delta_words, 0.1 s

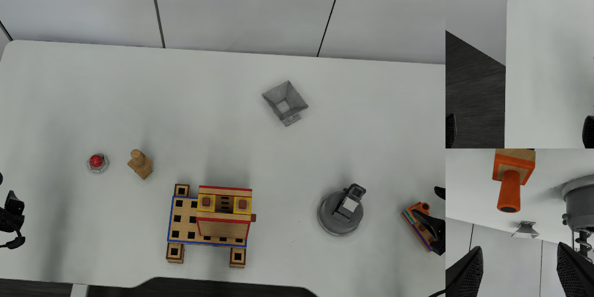R 400 824 244, -49 59 64, -75 8 -65, 58. L -398 674 222, -31 67 67, 86 51 -11, 99. Camera 943, 0 92 40, 100 0 0

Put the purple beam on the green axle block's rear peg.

R right 21 down 19 near 22 tipaway 2 cw 6 tipleft 4 close 1 L right 0 tipaway 0 open 1
